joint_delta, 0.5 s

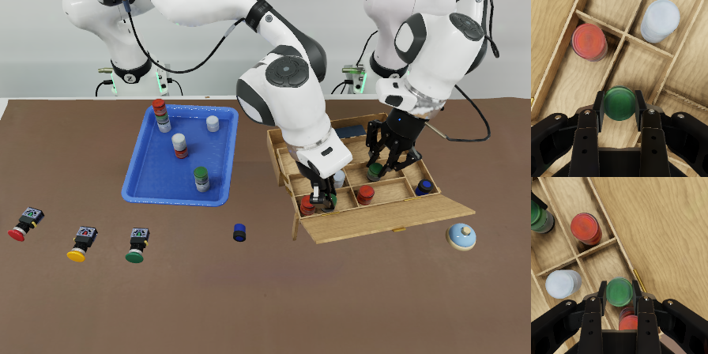R joints 28 35 15 -81 2 132 -36, 575 134 125, 8 33 -94, 97 -25 0, 33. L joints -12 -11 -7 -141 -24 144 57, 495 251 128, 20 -27 -94, -81 -58 0, 32. Camera 1050 -25 873, -58 2 -81, 2 100 1

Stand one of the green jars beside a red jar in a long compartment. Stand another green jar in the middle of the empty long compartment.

R495488503482500506493488 L497495501493497504501488
